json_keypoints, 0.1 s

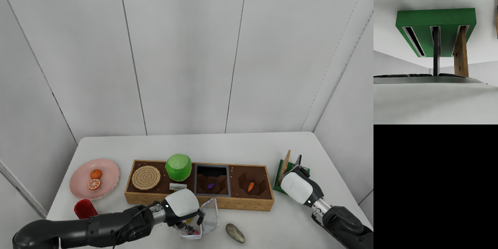R 508 -386 108, 68 -43 -59, 52 85 -1, 6, tips -56 140 170, -51 168 164, -41 122 106, -58 127 97, -85 124 93. L 346 9 65, -10 -26 -96, 49 -85 18, 20, tips -6 132 184, -6 173 179, 5 124 115, 24 129 113, 45 130 116. Camera 13 36 834, 74 -1 -68, -2 -100 -1
{"right": {"points": [426.3, -334.6, 178.6, 501.5, -397.4, 108.1, 515.1, -375.3, 107.7], "thumb": [-56.0, 139.8, 169.6], "index": [-51.4, 167.6, 163.8], "middle": [-40.7, 122.1, 105.8], "ring": [-58.4, 126.7, 97.0], "little": [-85.2, 123.8, 92.6]}, "left": {"points": [357.6, 40.8, 179.8, 355.8, -7.7, 68.2, 336.1, 26.6, 60.9], "thumb": [-5.7, 132.5, 183.9], "index": [-5.8, 172.9, 179.3], "middle": [4.7, 123.7, 114.7], "ring": [23.5, 129.5, 112.7], "little": [44.6, 130.0, 116.3]}}

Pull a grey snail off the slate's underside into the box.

{"right": {"points": [426.0, -334.8, 176.3, 502.1, -395.2, 105.1, 512.6, -378.1, 104.7], "thumb": [-56.1, 139.6, 169.6], "index": [-51.3, 167.2, 163.7]}, "left": {"points": [360.9, 43.0, 193.3, 362.4, -8.5, 82.3, 338.9, 31.7, 73.5], "thumb": [-5.8, 133.1, 183.6], "index": [-5.8, 172.2, 179.1]}}
